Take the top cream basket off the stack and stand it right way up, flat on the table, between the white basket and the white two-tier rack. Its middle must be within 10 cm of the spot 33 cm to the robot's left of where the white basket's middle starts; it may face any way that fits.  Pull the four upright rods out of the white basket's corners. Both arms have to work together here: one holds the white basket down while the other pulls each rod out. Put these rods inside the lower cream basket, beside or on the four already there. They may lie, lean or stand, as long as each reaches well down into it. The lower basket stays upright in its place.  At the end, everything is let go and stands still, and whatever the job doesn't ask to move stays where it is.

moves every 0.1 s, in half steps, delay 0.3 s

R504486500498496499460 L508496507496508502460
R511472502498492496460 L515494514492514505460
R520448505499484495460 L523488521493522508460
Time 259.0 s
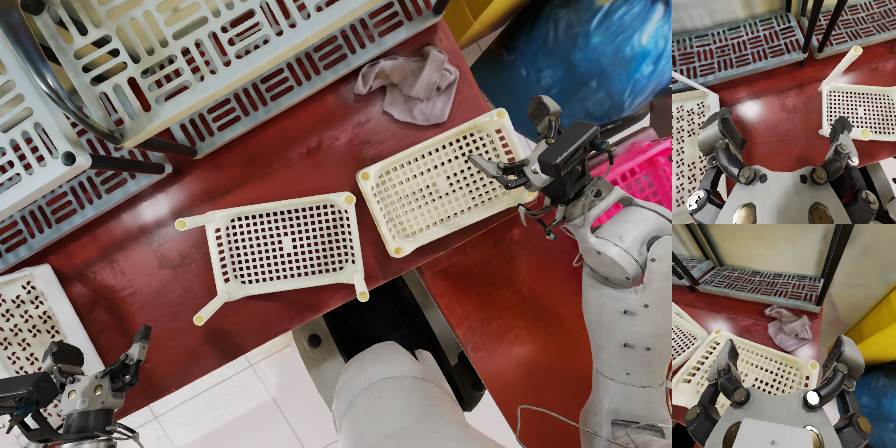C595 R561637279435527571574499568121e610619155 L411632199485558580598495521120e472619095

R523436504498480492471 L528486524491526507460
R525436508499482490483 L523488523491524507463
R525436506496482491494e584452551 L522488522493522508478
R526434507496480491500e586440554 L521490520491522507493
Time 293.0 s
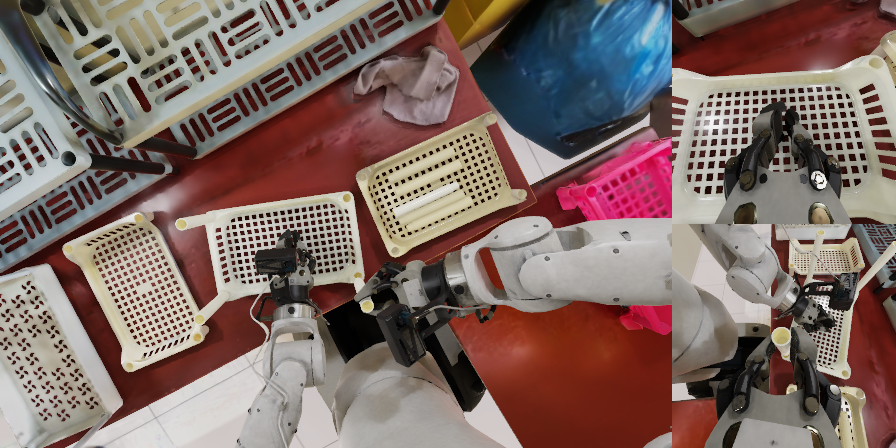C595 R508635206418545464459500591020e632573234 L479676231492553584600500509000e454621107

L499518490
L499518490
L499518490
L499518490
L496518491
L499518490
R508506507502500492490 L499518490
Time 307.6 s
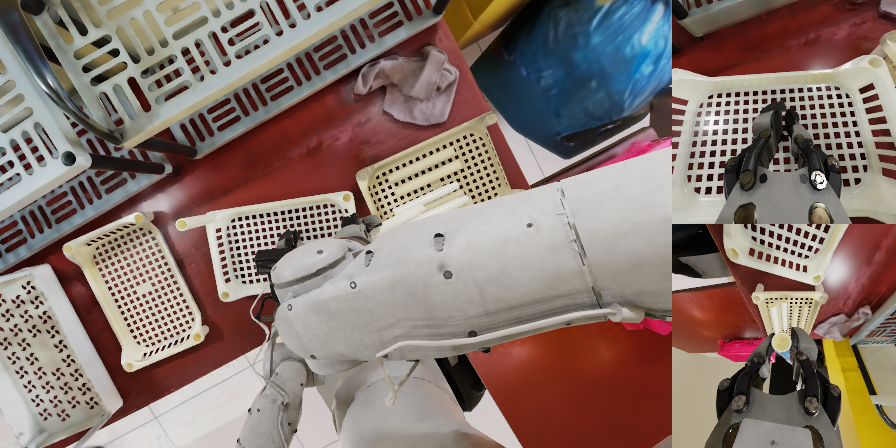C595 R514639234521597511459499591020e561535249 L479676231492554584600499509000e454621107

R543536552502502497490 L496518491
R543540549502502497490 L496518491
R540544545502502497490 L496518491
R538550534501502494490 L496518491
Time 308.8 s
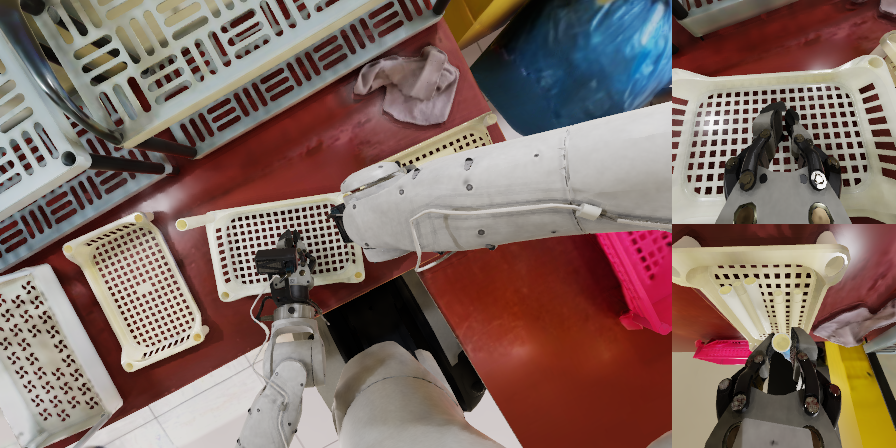C595 R533662253528595513459500591020e567545254 L479676231492554584600499509000e454621107

R501514503 L496518491
R501514503 L496518491
R501516503 L496518491
R501512503 L496518491
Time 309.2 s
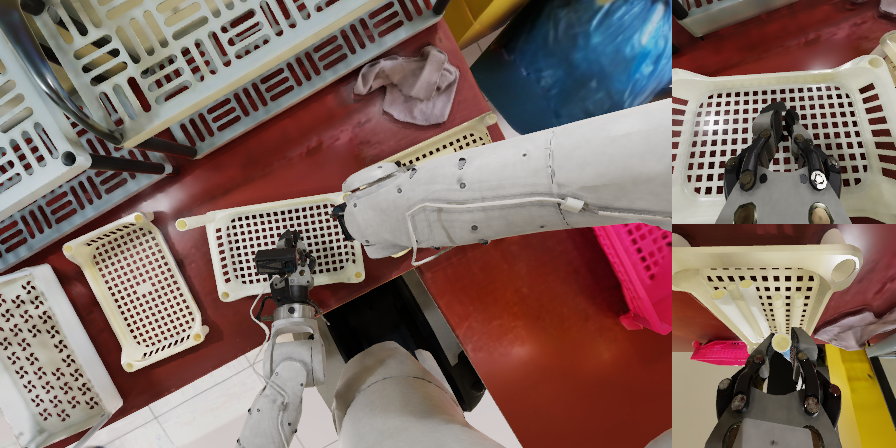C595 R534666254529595513459500591020e567548254 L479676231492554584600499509000e454621107

R501506503503502499521 L496518491
R501502503503502499521 L496518491
R501502503501500498517 L496518491
L496518491
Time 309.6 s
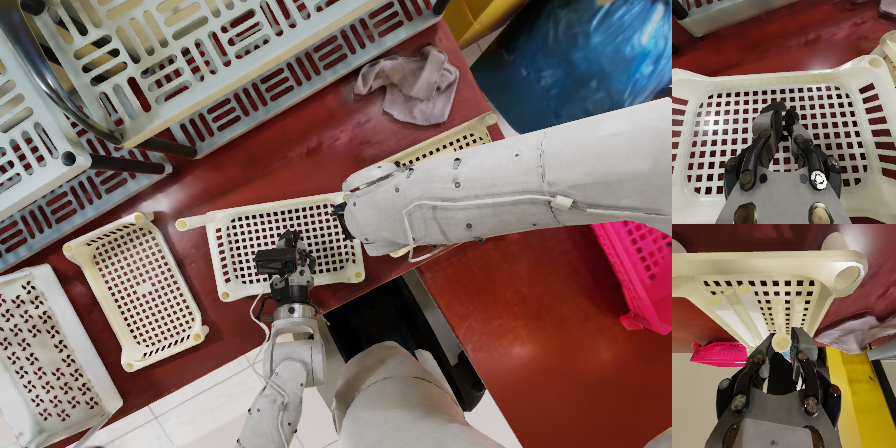C595 R534668254529595513459500591022e566550254 L479676231492554584600499509000e454621107

L496518491
L496518491
L496518491
L496518491
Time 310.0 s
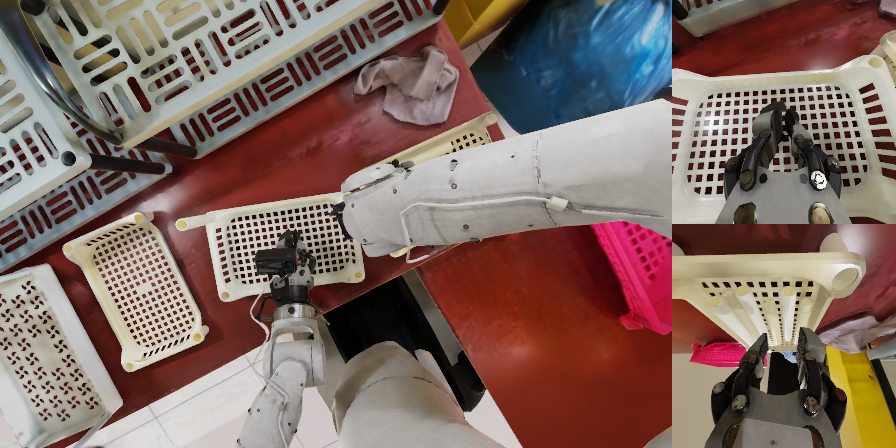C595 R534669254529595514459499591040e566550254 L479676231492554584600499509000e454621107

L496518491
L496518491
L496518491
R500484500500504507506 L496518491
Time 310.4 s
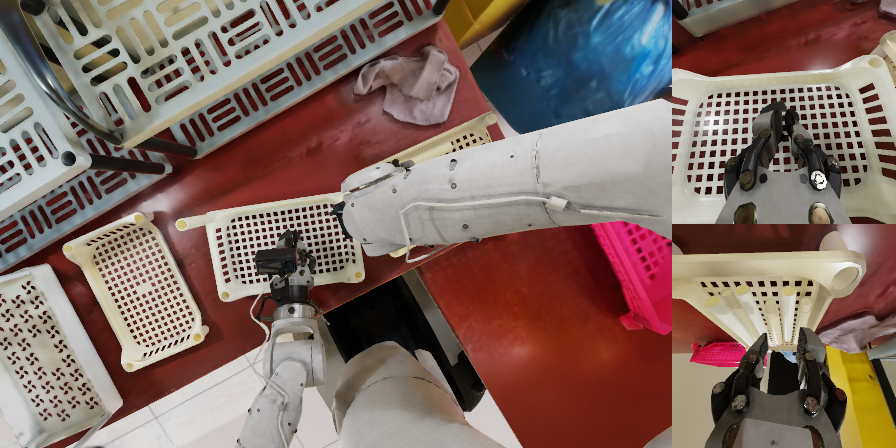C595 R534669254530594514459499591040e566550254 L479676231492554584600499509000e454621107

R498470499500506512506 L496518491
R490446497503512523500 L496518491
R482430491505518531500 L496518491
R469432481504520535500 L496518491
R457440474503520537500e573484495 L496518491
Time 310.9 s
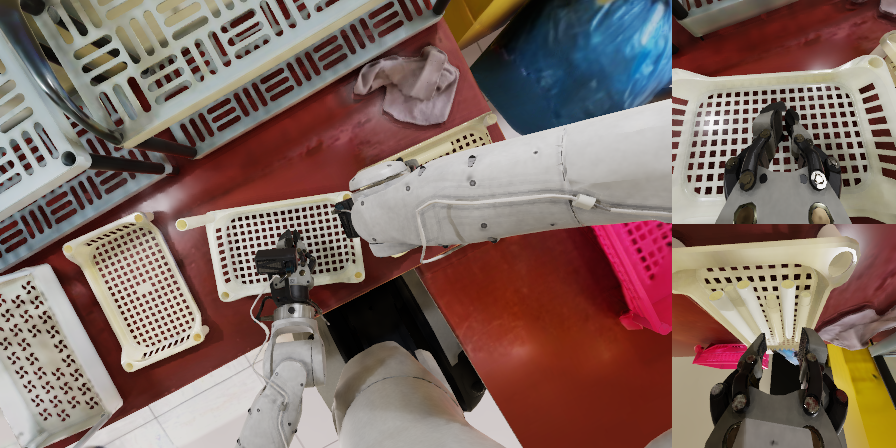C595 R534665254525596513463497593045e571547255 L479676231492554584600499509000e454621107

R451446468503518534500e563498496 L496518491
R449450469504518535500 L496518491
R448452466503518537500 L496518491
R449452465503518537500 L496518491
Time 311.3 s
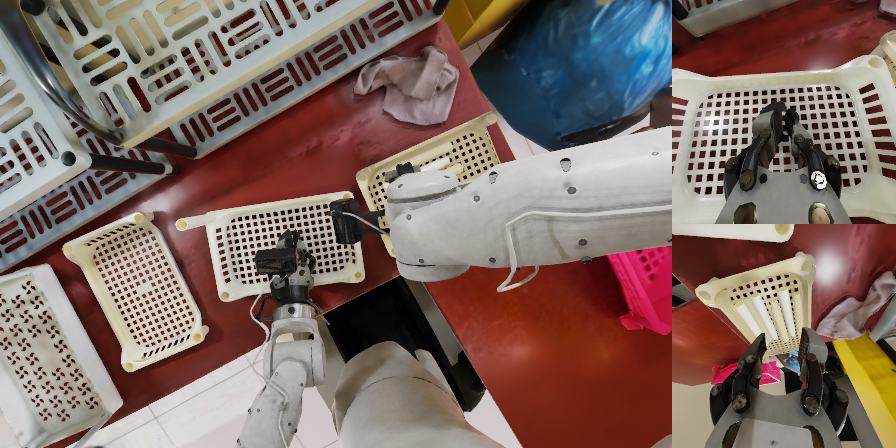C595 R528652251504599515480486597046e585541254 L479676231492554584600499509000e454621107

R448452466504518535500 L496518491
R449452465503518534500 L496518491
R448454466503518534500 L496518491
R446458465503518534500 L496518491
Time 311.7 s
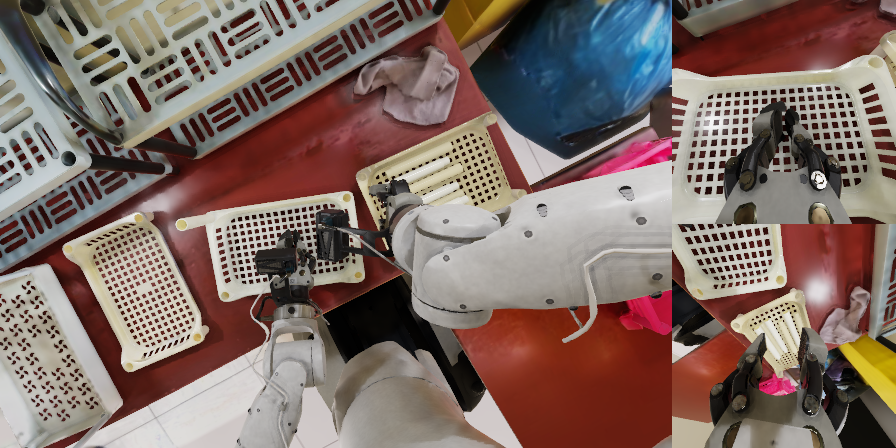C595 R517643245481596519498480598046e593541253 L479676231492554584600499509000e454621107

R441462467504516533500 L496518491
R440466468504516533500e481546512 L496518491
R435472468502514532500e470554515 L496518491
R434480467500514531500 L496518491
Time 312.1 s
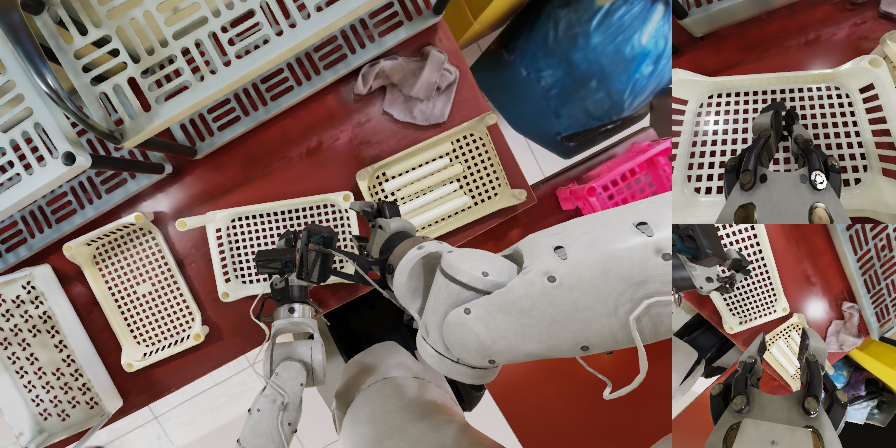C595 R506633239461588527518479596046e595545254 L479676231492554584600499509000e454621107

R430486477495506527500 L496518491
R458494484502510515500 L496518491
R458494489505516515500e355330457 L496518491
R441492497513520517500e340358452 L496518491
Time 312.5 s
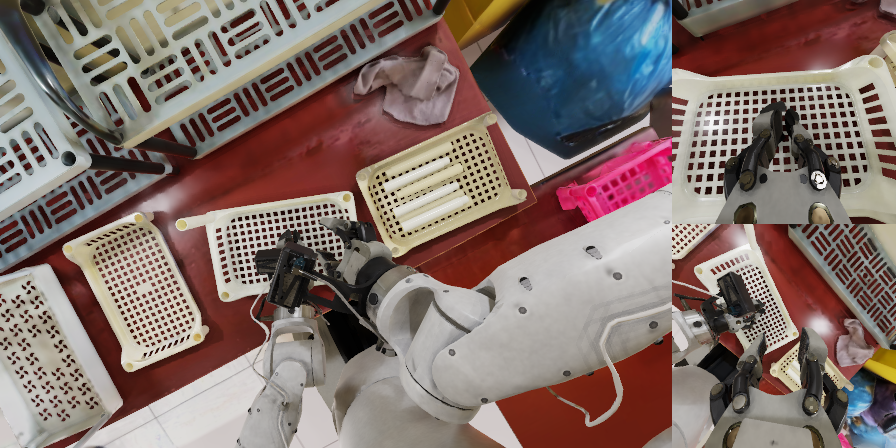C595 R493628234445577532532484593046e588551255 L479676231492554584600499509000e454621107

R421494506517522522500e341412453 L496518491
R415500514516522524500e359464459 L496518491
R412506510514518523500e383506469 L496518491
R418514500509510517500 L496518491
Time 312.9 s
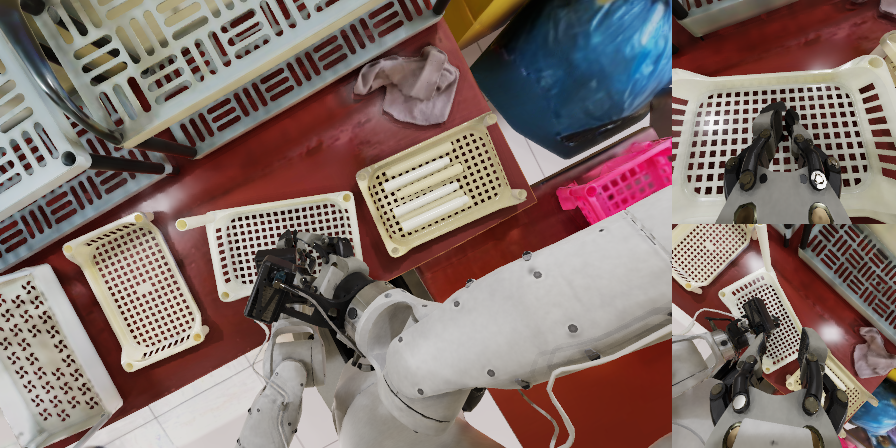C595 R484628230440573533539490592046e573541253 L479676231492554584600499509000e454621107

R427520493502508513500 L496518491
R429516494501508514500 L496518491
R429516494501508514500e442536477 L496518491
R429518497501508514500e440528471 L496518491
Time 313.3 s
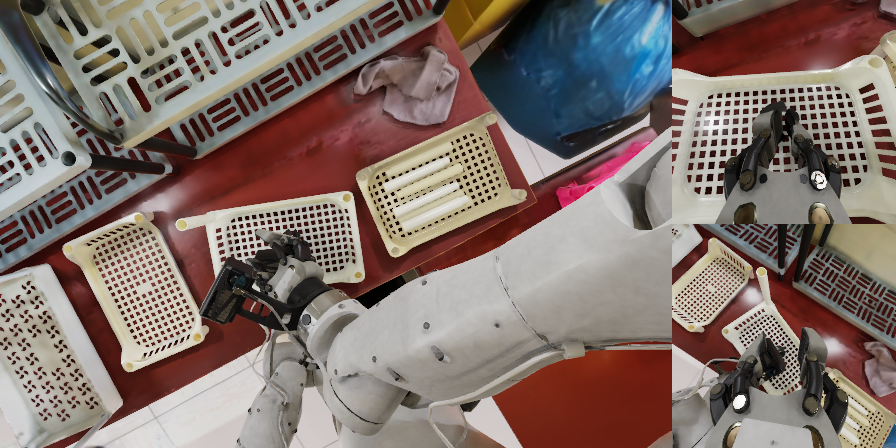C595 R467629231435561545550490586046e552541248 L479676231492554584600499509000e454621107

R429520502503508514500 L496518491
R436528510503508511500 L496518491
R440534515501506510500 L496518491
R449536523502504508500e458514465 L496518491
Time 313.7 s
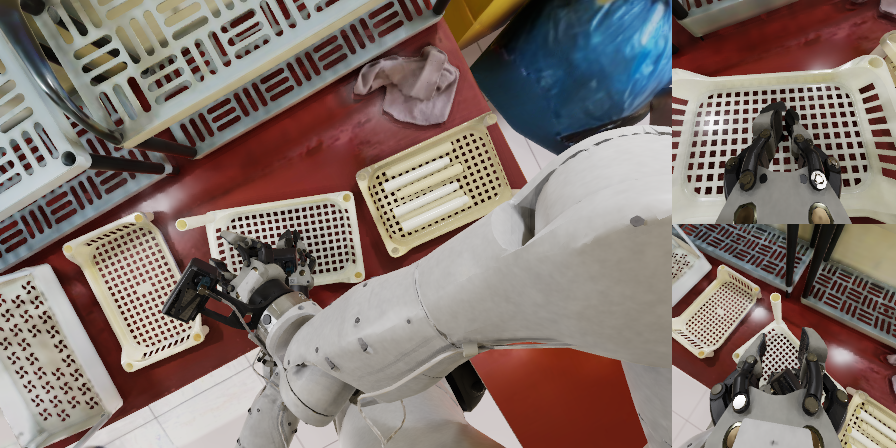C595 R453632231432553550556495582046e541549244 L479676231492554584600499509000e454621107

R462536521e463504468 L496518491
R469524524503502502500 L496518491
R485512514 L496518491
R489512510 L496518491
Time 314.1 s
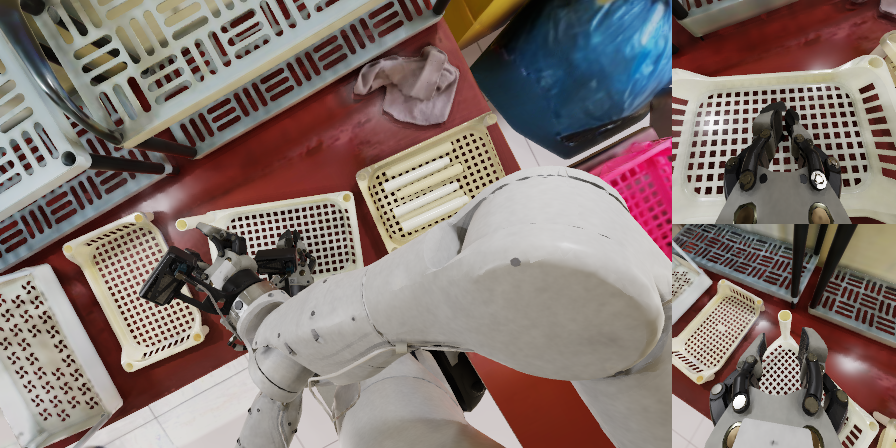C595 R441640234430549552560499580046e533556238 L479676231492554584600499509000e454621107

R485514510501500503500 L496518491
R486512512 L496518491
R490512508 L496518491
R490510508 L496518491
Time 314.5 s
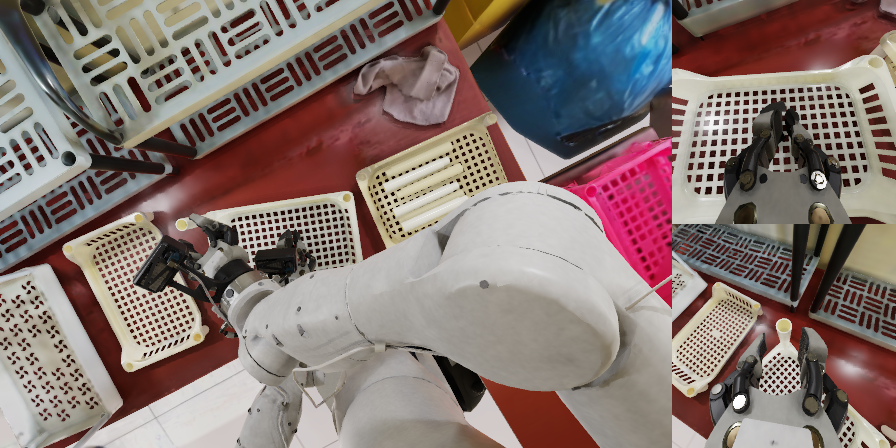C595 R438643237430548554561499580046e530558236 L479676231492554584600499509000e454621107

R489510507 L496518491
R491506507501500503500 L496518491
R492506505 L496518491
R492506505 L496518491
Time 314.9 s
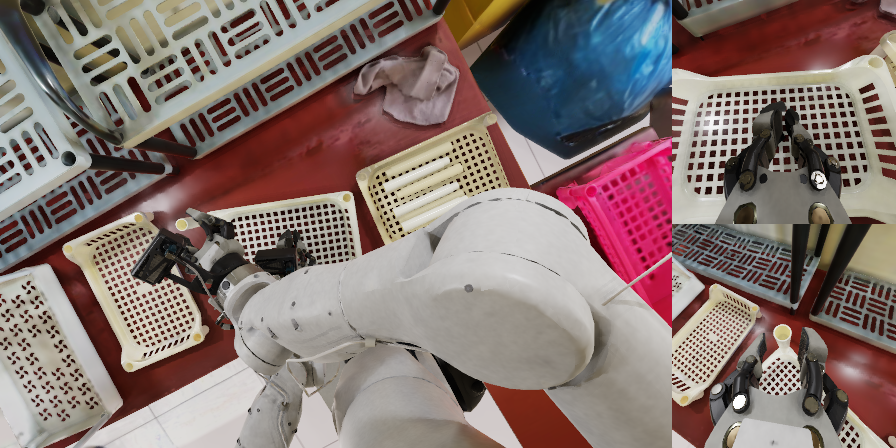C595 R435645239430547554561499579046e529560235 L479676231492554584600499509000e454621107

R495504504 L496518491
L496518491
L496518491
L496518491
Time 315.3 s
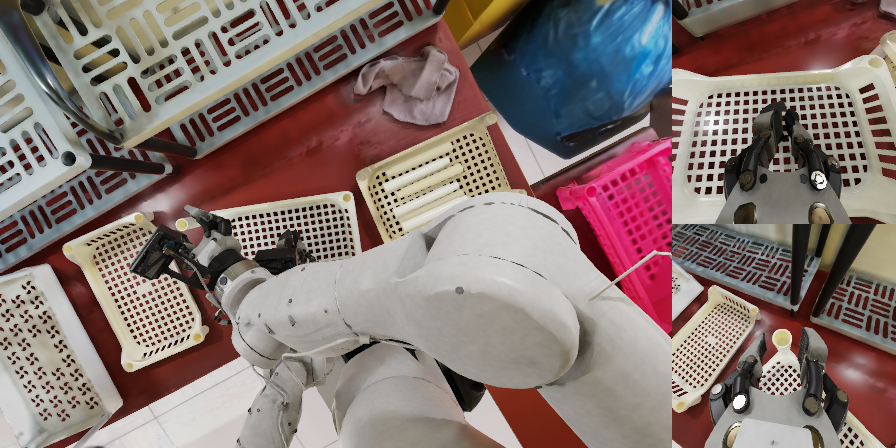C595 R434647240430547554561500579046e528561234 L479676231492554584600499509000e454621107

L496518491
L496518491
L496518491
L496518491
R500498500500502500460 L496518491
R500498500500502500460 L496518491
R498498499500500500468 L496518491
R498498499502500501481 L496518491
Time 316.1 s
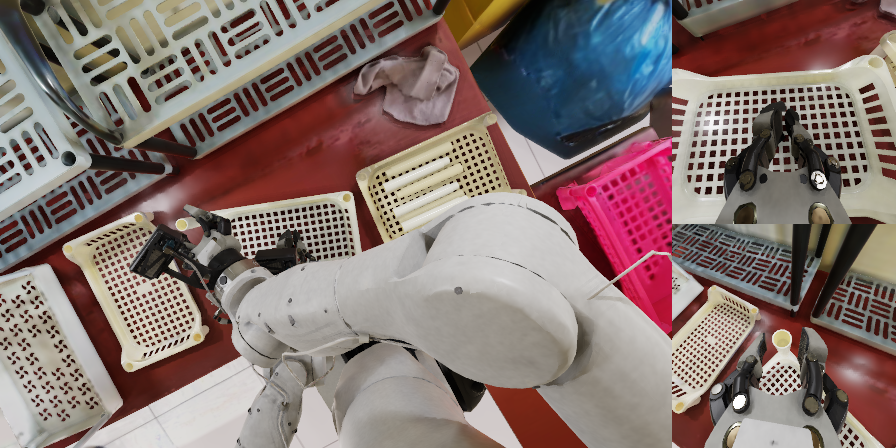C595 R434647240430547554561500579039e528561234 L479676231492554584600499509000e454621107

R498498499502500501481 L496518491
R498498499500500500481 L496518491
R498484499 L496518491
R500470500 L496518491
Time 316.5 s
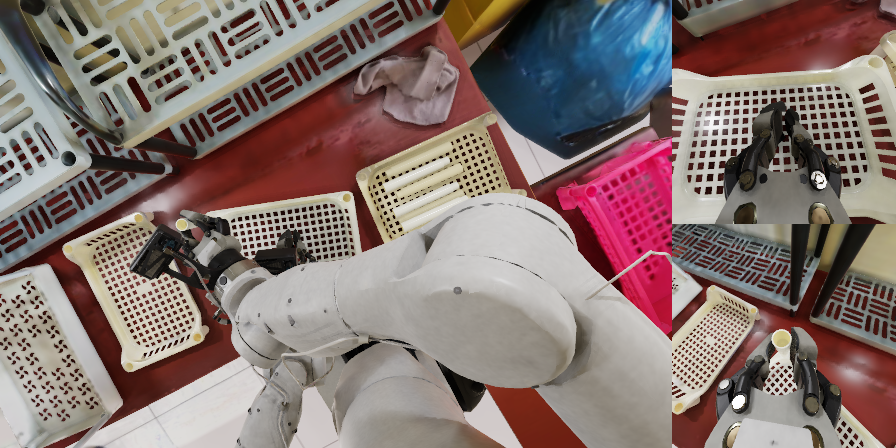C595 R434647240430546554561499579021e528561234 L479676231492554584600499509000e454621107

R498442499 L496520491
R497426501 L496520491
R497446501 L496518491
R498470499 L496518491
